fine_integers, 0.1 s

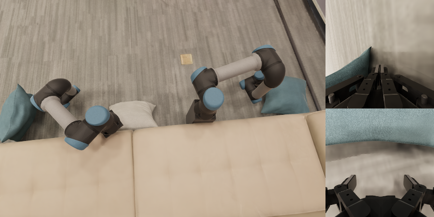R 208 -973 51, -14 -41 -90, -96 29 1, 85. L 421 1031 35, 15 73 -67, -13 -66 -74, 1. Camera -294 10 1534, 30 -5 -95, -15 -99 0
20847,-97256,5100,16403,-22152,3531,8493,42097,103116,3452,-22970,2246,-1020,119

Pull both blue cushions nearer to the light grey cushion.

21043,-97149,5287,16454,-21933,3481,8494,41676,102715,3457,-22968,2246,-1023,0
